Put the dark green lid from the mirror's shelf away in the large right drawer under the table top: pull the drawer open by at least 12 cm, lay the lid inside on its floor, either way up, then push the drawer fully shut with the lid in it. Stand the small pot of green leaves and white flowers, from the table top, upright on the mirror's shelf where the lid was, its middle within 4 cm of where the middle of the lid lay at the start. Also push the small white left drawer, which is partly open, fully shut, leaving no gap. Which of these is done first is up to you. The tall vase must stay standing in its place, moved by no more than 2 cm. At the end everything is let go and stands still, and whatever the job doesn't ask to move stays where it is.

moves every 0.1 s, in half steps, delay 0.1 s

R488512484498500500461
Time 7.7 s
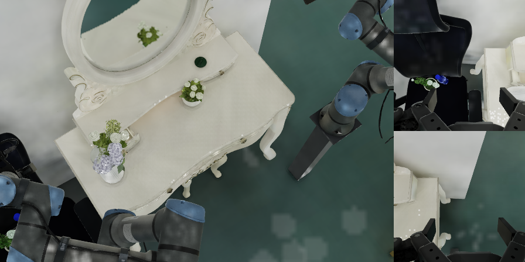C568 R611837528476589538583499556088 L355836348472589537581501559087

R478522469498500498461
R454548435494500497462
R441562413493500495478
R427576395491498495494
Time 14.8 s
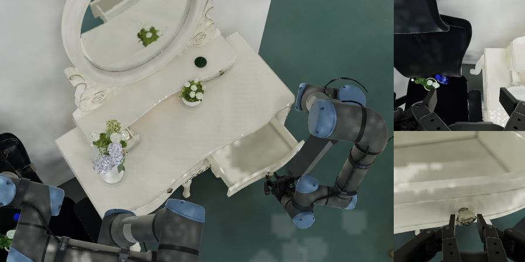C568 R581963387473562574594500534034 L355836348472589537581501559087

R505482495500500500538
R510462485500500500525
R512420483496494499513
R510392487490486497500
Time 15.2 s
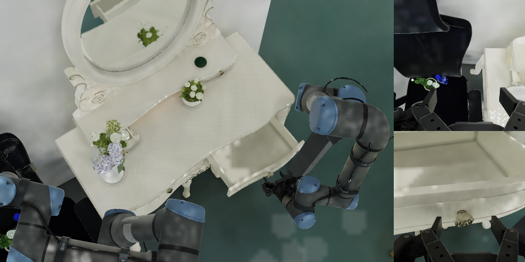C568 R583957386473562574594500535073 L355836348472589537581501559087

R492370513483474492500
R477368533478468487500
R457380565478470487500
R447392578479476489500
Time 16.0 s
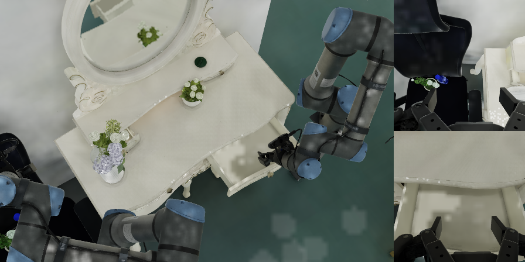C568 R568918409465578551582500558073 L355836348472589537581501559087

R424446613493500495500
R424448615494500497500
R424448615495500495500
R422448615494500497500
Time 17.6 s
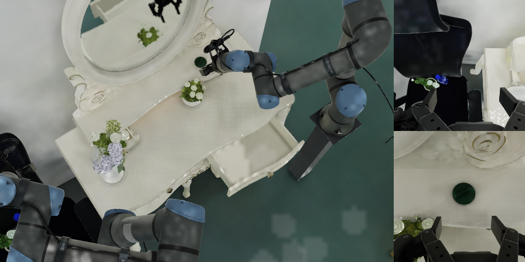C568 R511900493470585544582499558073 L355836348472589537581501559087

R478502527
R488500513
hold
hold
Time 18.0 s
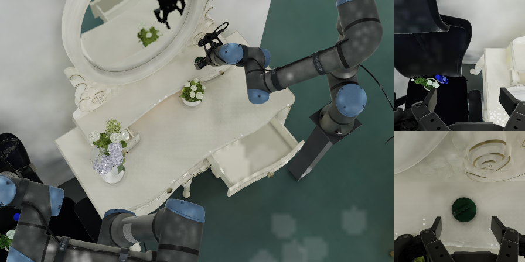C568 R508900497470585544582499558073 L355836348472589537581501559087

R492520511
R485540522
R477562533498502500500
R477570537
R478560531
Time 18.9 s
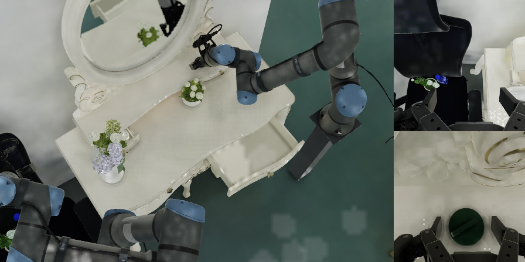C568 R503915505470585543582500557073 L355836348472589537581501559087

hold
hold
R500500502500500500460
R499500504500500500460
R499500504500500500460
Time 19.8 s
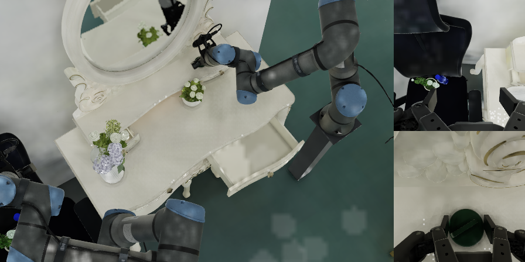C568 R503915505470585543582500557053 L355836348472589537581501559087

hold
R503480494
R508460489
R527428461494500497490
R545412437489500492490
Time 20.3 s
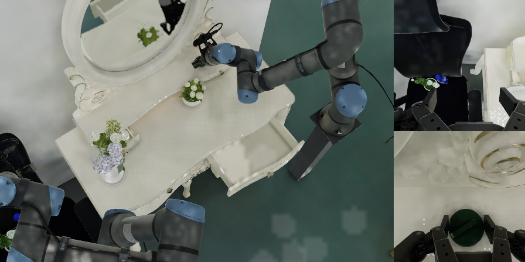C568 R504909503471585543582499557053 L355836348472589537581501559087

R562422401485500492490
R568446382485500490490
R570478366491498495490
R569492364494498497490
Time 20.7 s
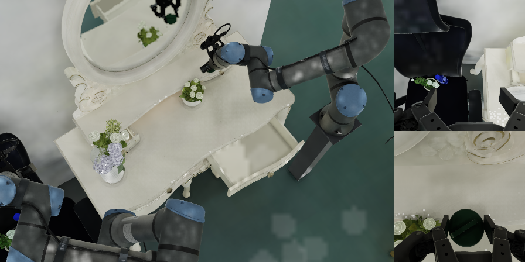C568 R516898483475590535582500557053 L355836348472589537581501559087

R567506362
R565508361
R565510361
R565510361
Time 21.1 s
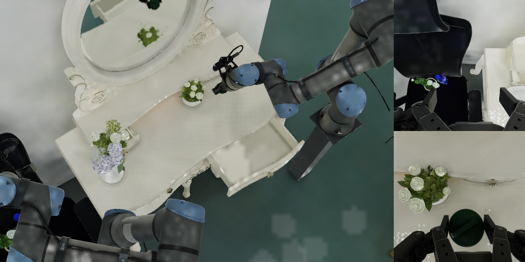C568 R528900458475591534581501558053 L355836348472589537581501559087

R565512363
R565516363
R564530367
R562540367
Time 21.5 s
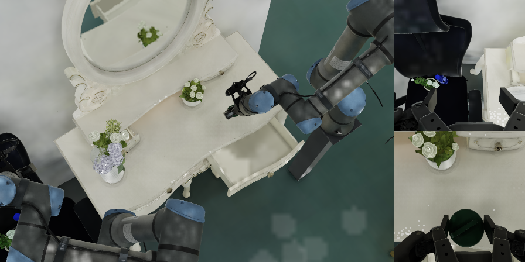C568 R539902433475591534581501558053 L355836348472589537581501559087

R556570382
R551590392
R536622424
R525634445
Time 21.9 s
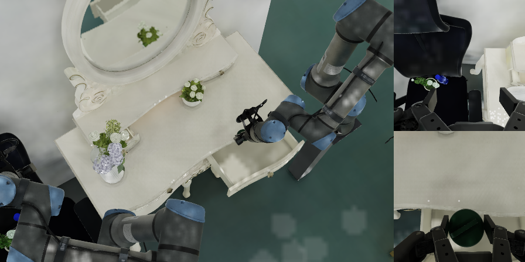C568 R548917413475591534581501558053 L355836348472589537581501559087

R511650479
R505650493
R499654504
R499652506
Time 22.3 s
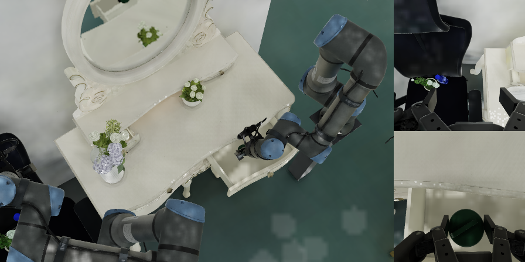C568 R549945410475591534582501558053 L355836348472589537581501559087

R499636506
R499618506
R499584504
R499562504
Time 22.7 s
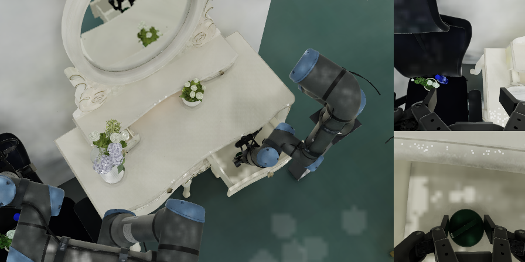C568 R549967411475591534582501558053 L355836348472589537581501559087

R500528502
R500512502
hold
hold
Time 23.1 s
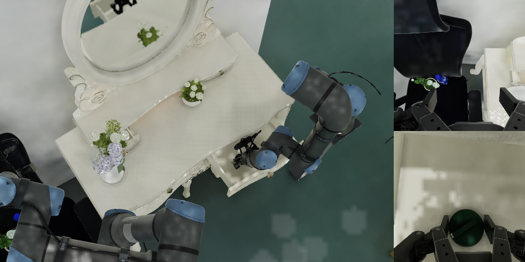C568 R549971411475591534582501558053 L355836348472589537581501559087

R500498500502500500520
R500498500500500500520
R500498500500502500520
R500498500500500500513
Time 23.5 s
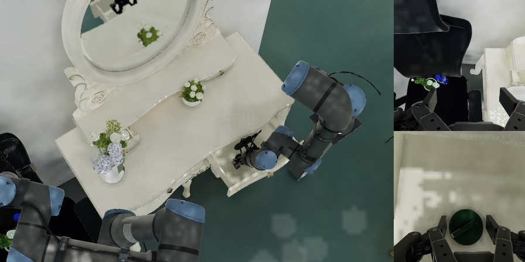C568 R549970411475591534582501558072 L355836348472589537581501559087

R502476500
R501454496
R503410496
R503382494
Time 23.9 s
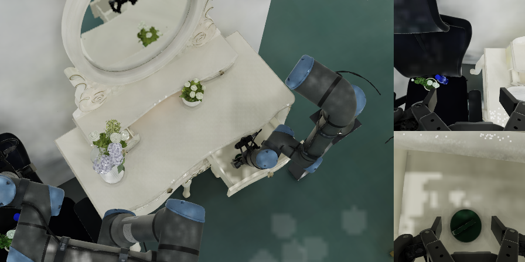C568 R549963411475590535581500558073 L355836348472589537581501559087

R512364483502502502500
R520368468506502503500
R543404435515502510500
R561436407522500515500
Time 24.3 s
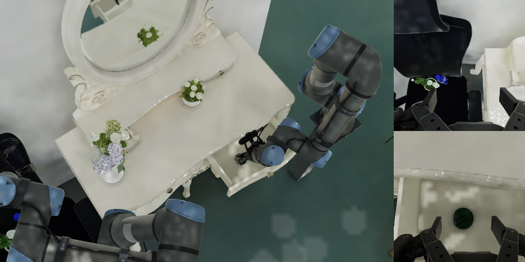C568 R552940406474589538582499557073 L355836348472589537581501559087

R578476383529500522500
R581488378531500522500
R575516389533500525500
R565530404533500523500
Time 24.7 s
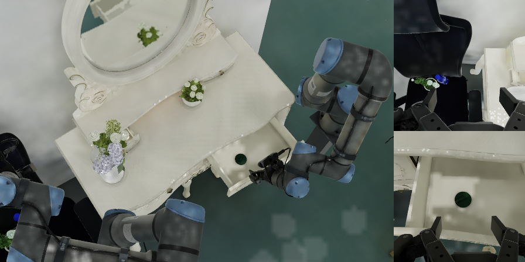C568 R567937384462575554582500557073 L355836348472589537581501559087

R537566446531500522500
R515590476528500520500
R494588511520500515500
R488566517511500508500
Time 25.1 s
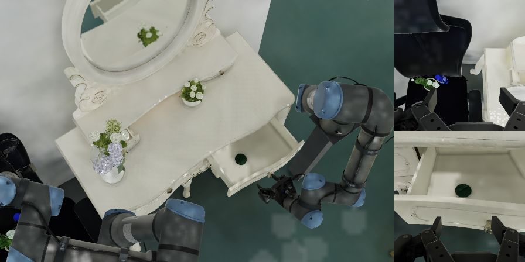C568 R571951378454559566582500558073 L355836348472589537581501559087

R490532515
R495516509
hold
hold
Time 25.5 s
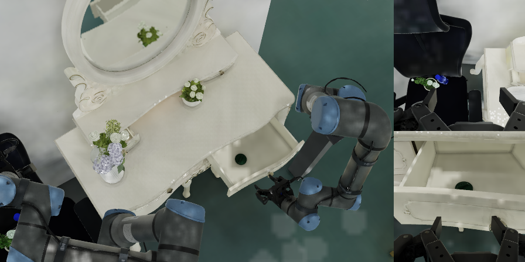C568 R570955379453558567582500557073 L355836348472589537581501559087

R492502515500500500460
R484502526502500500460
R470500546502500500461
R460498555500500500478
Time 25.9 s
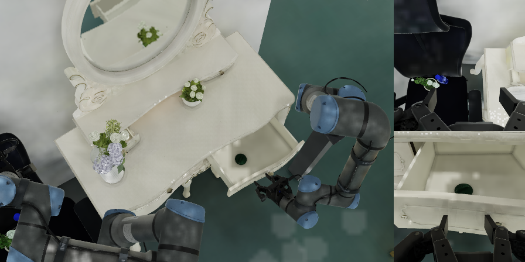C568 R567955383453557567582500558040 L355836348472589537581501559087

R447498578500500500493
R440498585
R435498592
R436498590
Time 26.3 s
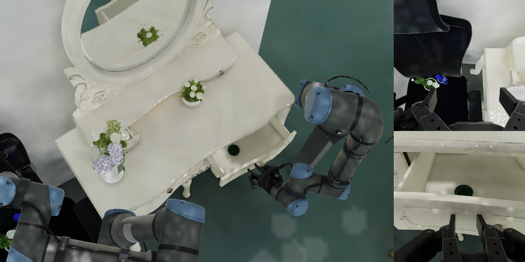C568 R557955398453557567582500558033 L355836348472589537581501559087

R438500591
R438500591
R445500583
R450500574
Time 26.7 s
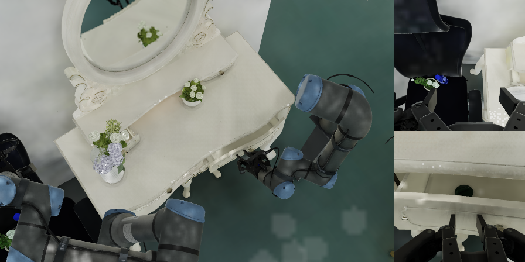C568 R546955414453557567582500558033 L355836348472589537581501559087

R465500552
R475500537
R490500517
R497500510
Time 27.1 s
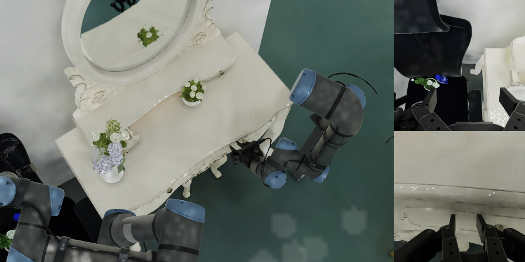C568 R540955421453557567582500558033 L355836348472589537581501559087

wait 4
R500500502
R497500504
R497500504
R497500504
R497500504
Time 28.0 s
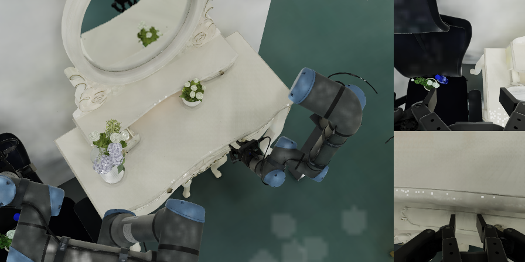C568 R540955422453557567582500558033 L355836348472589537581501559087

R497500506
R497502506
R497502504
R500500500
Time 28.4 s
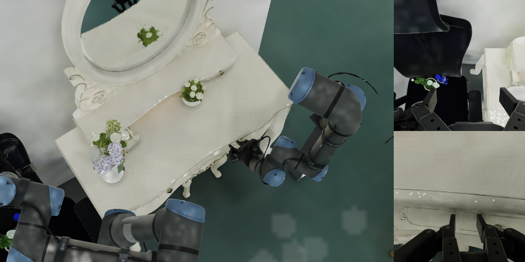C568 R540955422453557567582500558033 L355836348472589537581501559087

R500500500
R502500498
R501500496
hold
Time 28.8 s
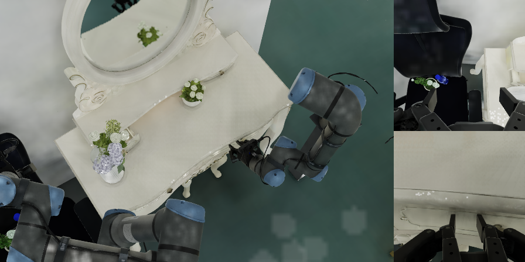C568 R540955422453557567582499558033 L355836348472589537581501559087

hold
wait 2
R510488485
R520474472
R528438459492502497500
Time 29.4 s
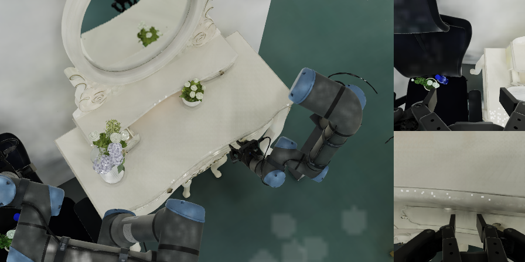C568 R542953420453557568582499558033 L355836348472589537581501559087

R530410456487506494500
R520376470475512489500
R508364487470516484500
R497354508462518481500
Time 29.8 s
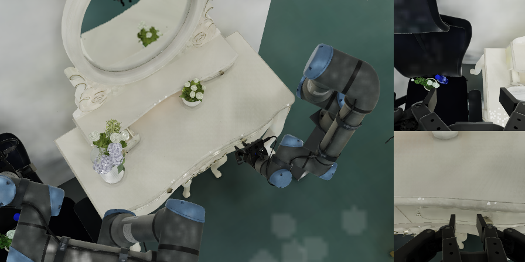C568 R546934414461568562585501552033 L355836348472589537581501559087

R494354511462518481500
R479364534458522482500
R465374552454526484500
R445408583453530490500
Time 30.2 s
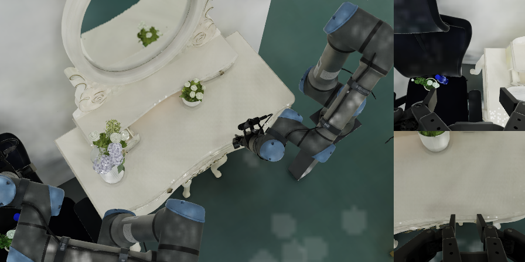C568 R542909419478586546592503540033 L355836348472589537581501559087

R432432598454532494500
R420468614460532499500
R416484618464530501500
R415500620467528504500
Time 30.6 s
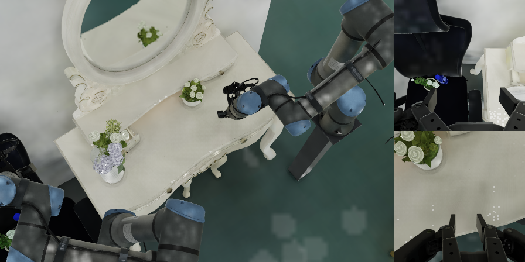C568 R529900438487596525598509519033 L355836348472589537581501559087

R415502620467528504500
R420504616467528504500
R422504613469528504500
R440502585475522503500
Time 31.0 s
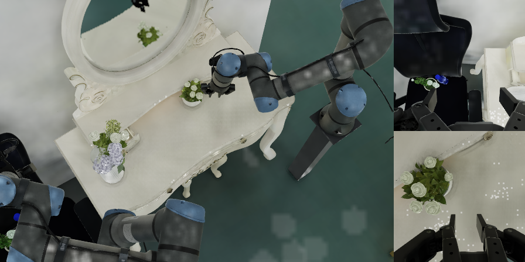C568 R515901459487599507599513499033 L355836348472589537581501559087

R455502563482516502500
R478500529492506501500
R490502515
hold
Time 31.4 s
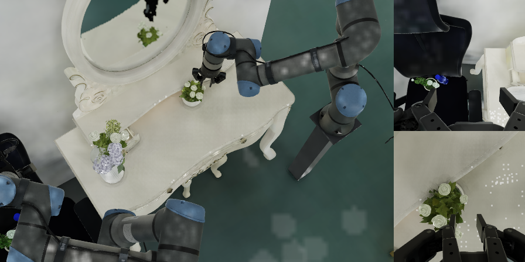C568 R509901467487599501599513492033 L355836348472589537581501559087

hold
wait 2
R498522502
R496542503
R491576507
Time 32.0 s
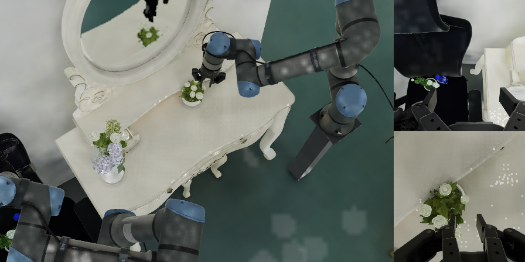C568 R508904467486599501599514492033 L355836348472589537581501559087

R487592510
R487592510
R489580507
R494558503
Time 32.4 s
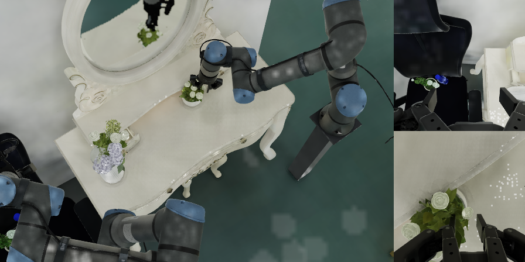C568 R506919469486599501599514492033 L355836348472589537581501559087

R496546501
R498522502
R500512502
hold
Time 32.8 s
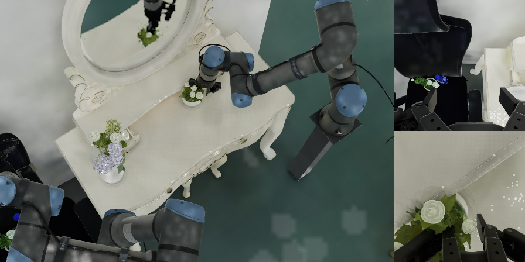C568 R506925469486599501599514492033 L355836348472589537581501559087

hold
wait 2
R501500504500500498468
R501498506500500498468
R499498506500500500469
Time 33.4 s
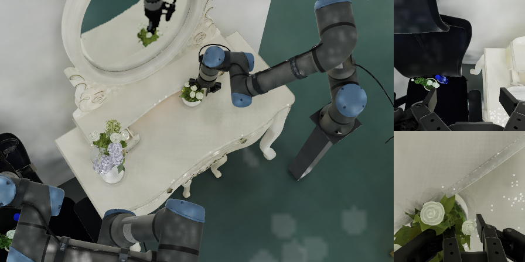C568 R506925469487599501599513492015 L355836348472589537581501559087

R497498504500500500485
R500500502500500500494
R500500500500500500495
R500500500500500500495
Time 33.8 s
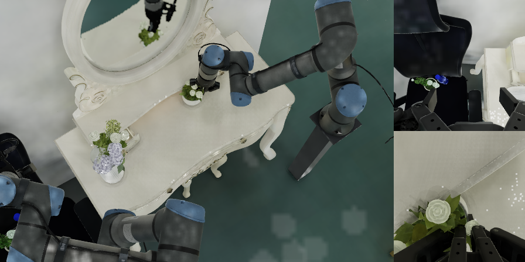C568 R506925470487599501599513492005 L355836348472589537581501559087

hold
hold
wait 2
R510496487
R518492474
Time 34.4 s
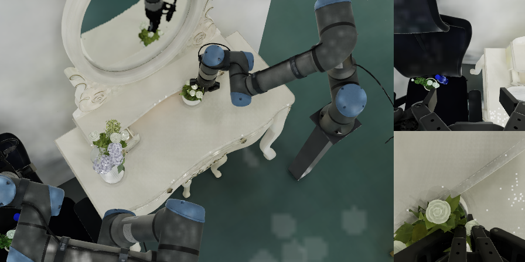C568 R506925470487599501599513492005 L355836348472589537581501559087

R532492454
R535490446
R537470450500504502496
R532444460500506502496
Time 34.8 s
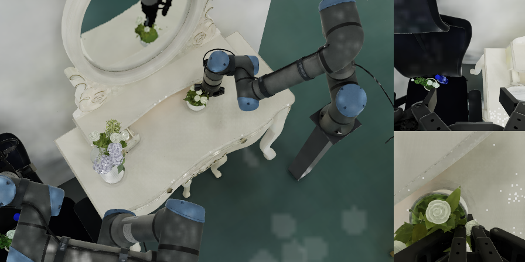C568 R512923461488599501599512492005 L355836348472589537581501559087

R522412483500512502496
R515396496500512500496
R505386521500520500496
R506388533500522500496
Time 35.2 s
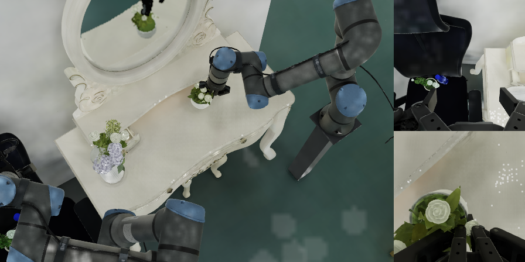C568 R516906459488599502598512484005 L355836348472589537581501559087

R501416567500532502496
R500440589500536502496
R497476611502540502496
R497490613502540500496
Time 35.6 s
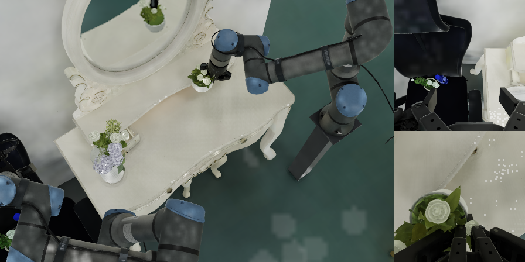C568 R516894474488599504592513463005 L355836348472589537581501559087

R496510608500538500496
R494514602500536500496
R497528568500522500496
R497534538500512500496
